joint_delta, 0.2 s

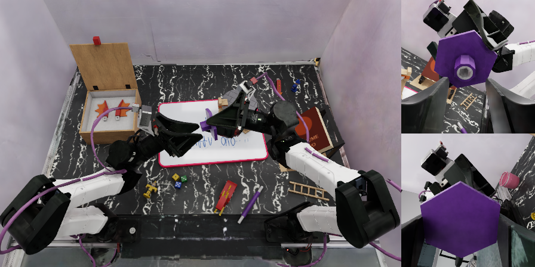R joints 26 73 38 45 -52 80, 232 -20 308, 21 97 9, 33 2 -94, 82. L joints -38 70 21 74 25 -41, 213 22 300, 39 -83 39, -87 -19 46, 49. Camera -168 12 930, 51 -1 -86, 0 -100 1

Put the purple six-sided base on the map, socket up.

R500500500500500500459 L486517524484487520501
